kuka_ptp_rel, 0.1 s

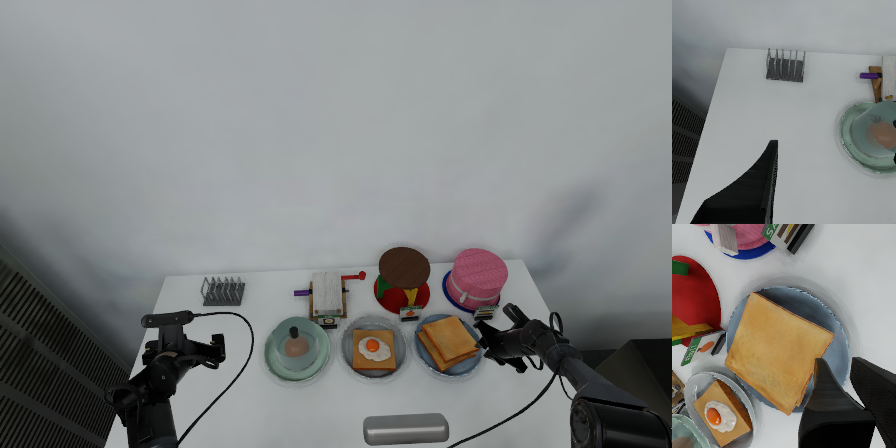R joints -14 84 -40 27 33 14, 297 -316 84, 36 16 -92, -68 -63 -38, 23. L joints 26 53 -48 -24 48 32, 265 352 262, 70 4 -71, 5 -100 -1, 96. Camera -101 59 959, 70 -2 -71, -5 -100 -2

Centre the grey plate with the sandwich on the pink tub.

R: PTP_REL {A1 -1.13, A2 -0.29, A3 1.10, A4 2.18, A5 0.32, A6 -2.76}
R: GRIP(22.1)
L: GRIP(95.9)
